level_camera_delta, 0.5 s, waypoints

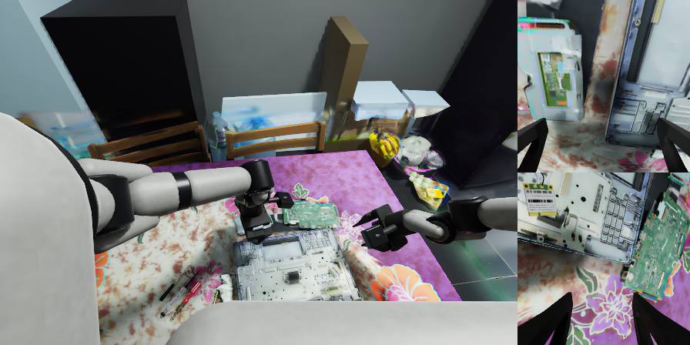R 271 601 352, -52 82 23, -36 -45 82, 49. L -17 625 388, 0 100 0, 31 0 -95, 90. Base. Camera 695, 0 72 69, 100 0 0

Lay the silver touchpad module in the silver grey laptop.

R499500500498500500501 L500500500500499500500 B524493500
